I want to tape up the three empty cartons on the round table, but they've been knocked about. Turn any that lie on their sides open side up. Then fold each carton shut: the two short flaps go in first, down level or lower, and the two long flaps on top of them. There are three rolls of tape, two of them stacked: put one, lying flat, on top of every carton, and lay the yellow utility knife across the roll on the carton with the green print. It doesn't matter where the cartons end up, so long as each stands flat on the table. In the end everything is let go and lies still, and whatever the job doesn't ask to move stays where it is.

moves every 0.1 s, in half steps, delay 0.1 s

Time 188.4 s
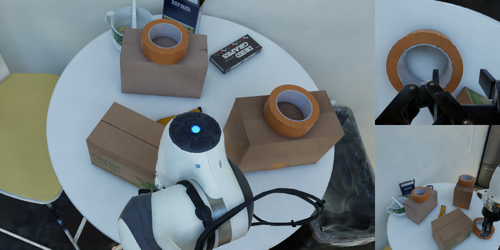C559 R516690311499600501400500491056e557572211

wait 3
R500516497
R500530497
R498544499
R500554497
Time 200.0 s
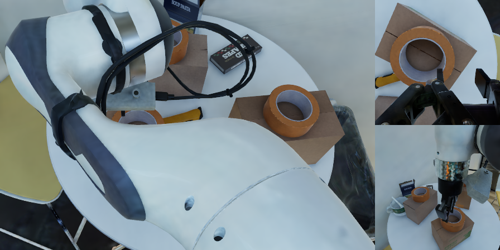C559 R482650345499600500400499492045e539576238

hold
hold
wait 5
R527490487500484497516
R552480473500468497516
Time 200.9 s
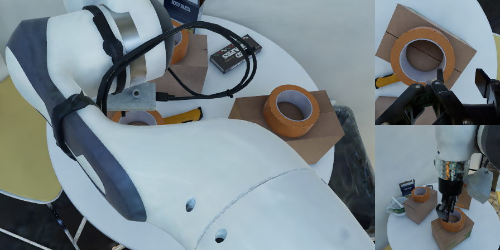C559 R482650344499600500400499492047e540576238

R550480472500468497513
R564476470500460497505
R572476469500454497500
R581480487498446496500
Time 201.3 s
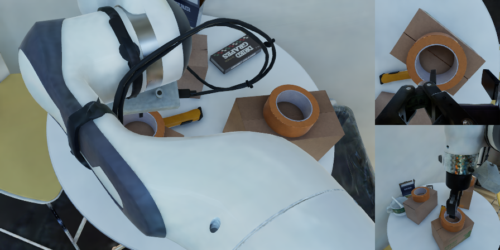C559 R490647341501600500403501477062e543574234

R587484506498442496500
R586492531500442497500
R584498548500442497500
R560502544500456497500
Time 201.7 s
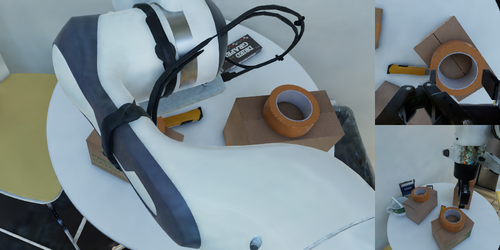C559 R502644341504600500412503453062e546573230

R557502551498456496500
R557502561498454496500
R542502558500460497500
R549502568498458496500
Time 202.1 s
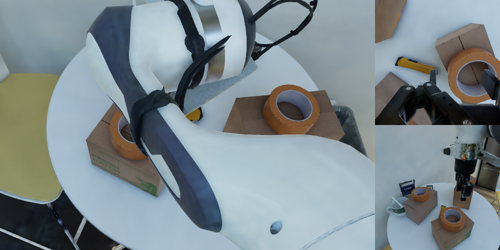C559 R512645345505600501424504436062e547573231

R555504574499452494500
R542502565500462497500
R538516567500458497500
R531530570498452496500
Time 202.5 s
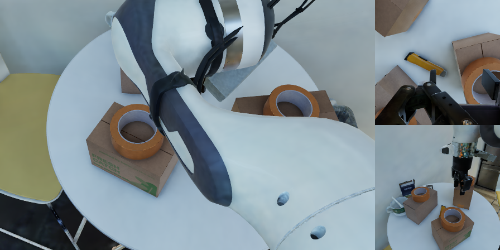C559 R520645351507600501437505422062e547574235

R518554570501446496500
R506576574502442494500
R498562560502458497500
R493570554502458497500
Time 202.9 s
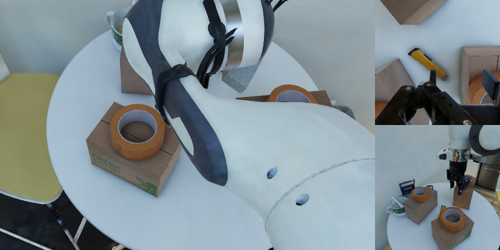C559 R524654358509600501459504409062e545576240

R492576551502454497500
R494562545504460498500
R493572544504458498500
R490578547504454498500
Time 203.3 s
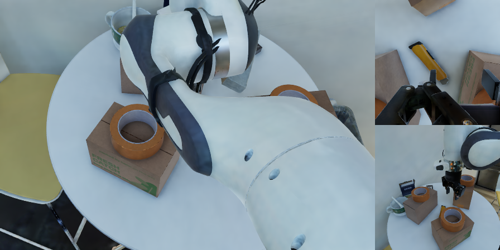C559 R523662361510600502474504403062e544577244

R491564543504460498500
R490574545502458497500
R490580547502454497500
R491566543504460498500
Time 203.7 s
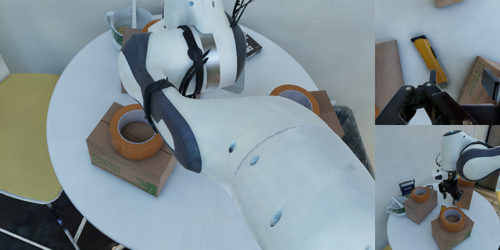C559 R522672364511599503493504400062e542579248

R493570544504460498500
R493568544504460498500
R492566541504460498500
R493550537504470498500
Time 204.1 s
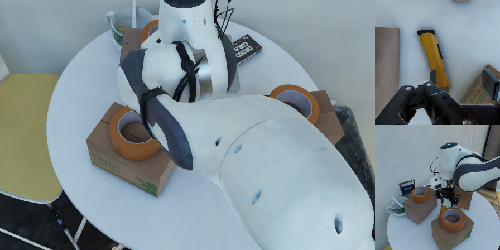C559 R521681367511599505511503401062e541581252

R494544535504474498500
R494536532504476501500
R494534532504478501500
R495534531504480501500
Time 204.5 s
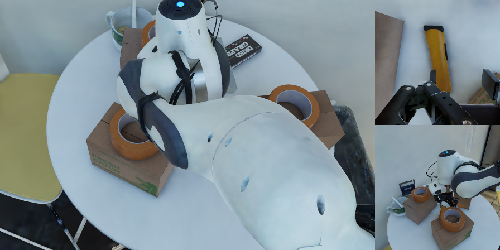C559 R521687369512599506522503402062e540583255

R496532529504482501500
R496530529503482500500
R496528529503482500500
R494528528504482501500
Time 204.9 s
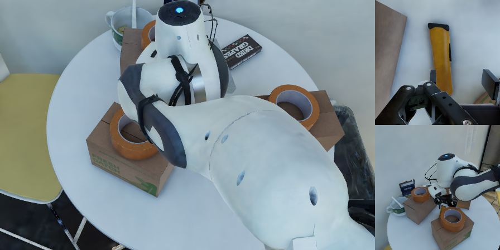C559 R520691370512599506528503404062e540584257

R494524528504484501500
R496518526504488501500
R497514525504492501500
R497510525504494501500
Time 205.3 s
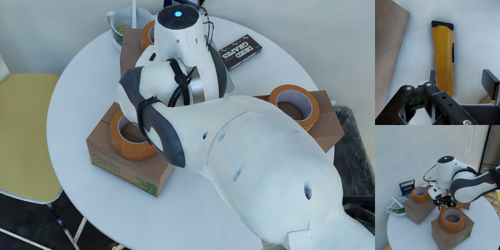C559 R520693371512599507532502405062e540585258

R498510523504494501500
R498510523504494501500
R497508520504494501500
R498506516
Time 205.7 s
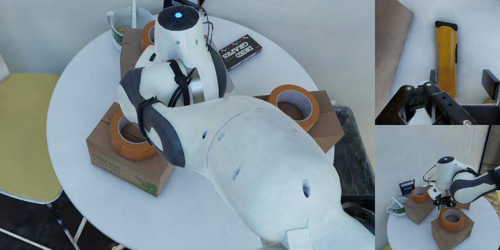C559 R520694372511599508534504406062e539585258

R499502512
R500498507
R499496504
hold
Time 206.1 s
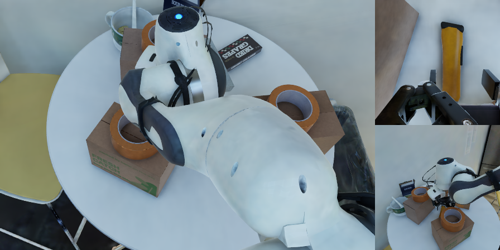C559 R520694374511599509535505407062e539586259

hold
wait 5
R503516500
R506532502498498499500
R508546503
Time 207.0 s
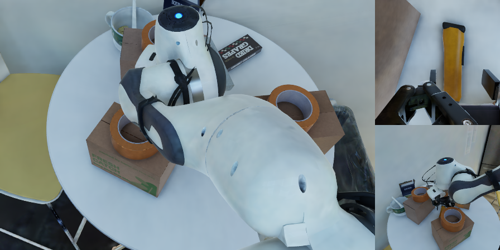C559 R520695374511599509535505407062e539586260

R510554507
R507548507
R505540506
R502524504502498501460
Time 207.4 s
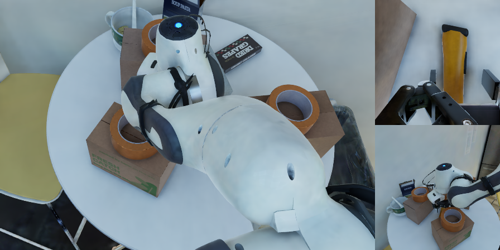C559 R521702374512599508536503407062e539588263

R499510502502498501460
R499502502502498501460
R498498503503498502460
R499498502503498502460
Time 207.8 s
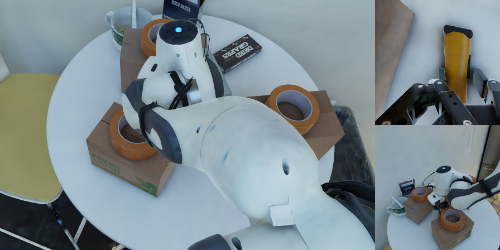C559 R522704375512599508536503407037e538589264

R497500500502498501467
R498500499502500501467
R500502497502500501467
hold
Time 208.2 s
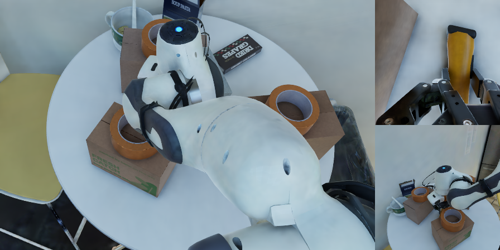C559 R521704375511599509537504407032e538589264

R501500496
R501500496
R501500496
R498466493
R496430492
R495396489
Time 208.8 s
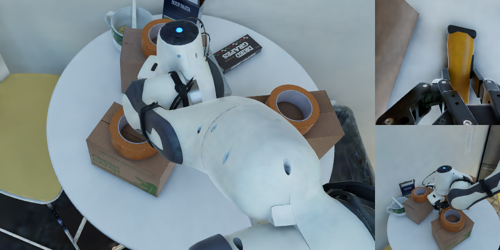C559 R521703376511599510537505407032e539588263

R496372485
R496362482
R495362484
R491364481
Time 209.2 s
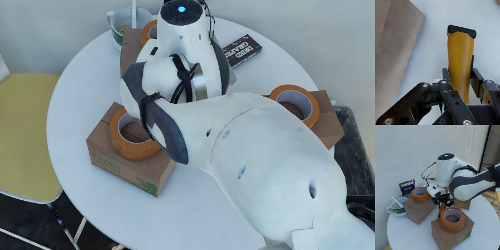C559 R520685375510599511537507407032e540584257

R486364478
R482364474
R480362470
R485400477
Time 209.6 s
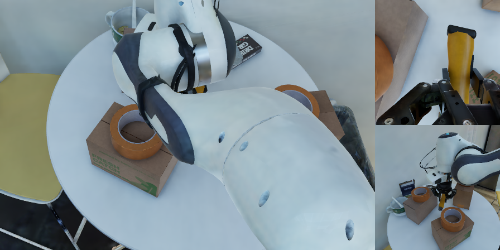C559 R518669373510599511537507407032e542581251

R490438483
R495472489494502498490
R498490493494502498490
R497494498
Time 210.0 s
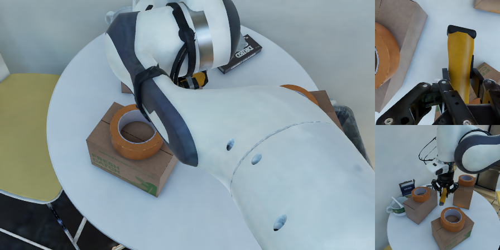C559 R517659370511599511538506407032e542579248

R494494501
R495496504
R495500504
R498502503
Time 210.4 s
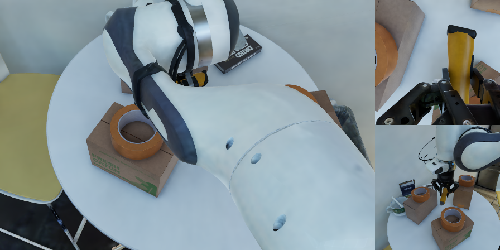C559 R517658370511599509538504407032e542579248

hold
hold
hold
hold
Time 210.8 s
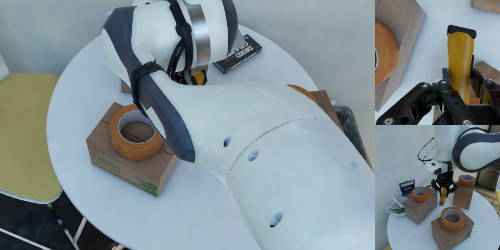C559 R516659370511599509537504407032e542580249

hold
hold
hold
hold
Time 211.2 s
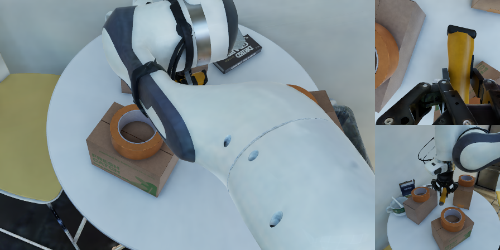C559 R516659370511599509537504407032e542580249

R480494476
R463490453
R451488438
R444484420
R445484408
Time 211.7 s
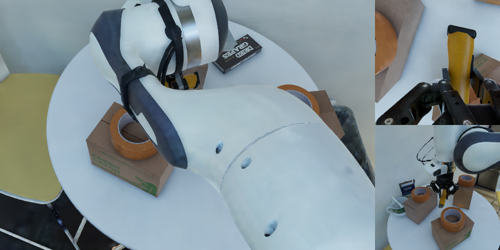C559 R511658367511599509537504407032e541579247

R453486411
R455488408
R455488408
R459492413
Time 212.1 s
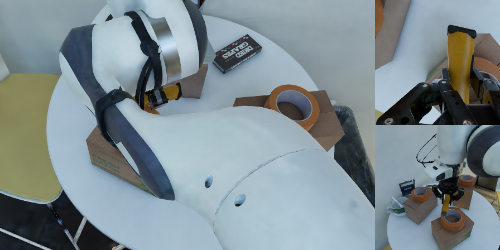C559 R501656356511599509537504407032e541577241

R470514426
R481536441
R497546460
R503546480
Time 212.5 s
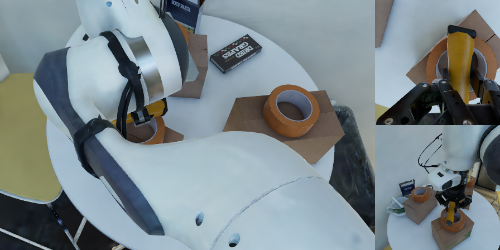C559 R495658346511599507536502407032e542575236

R505536489
R505528494507498500490
R504518498507498500523
R504510498507498500523
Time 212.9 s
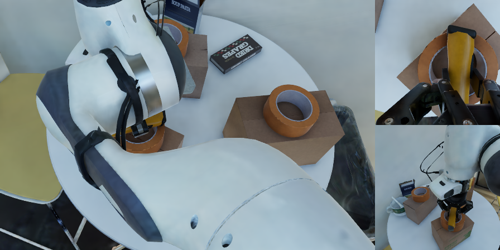C559 R495662345511599506536502407032e542575236

R504504498507498500523
R504504498506498499517
R504504498506498499508
R504504498506498499500
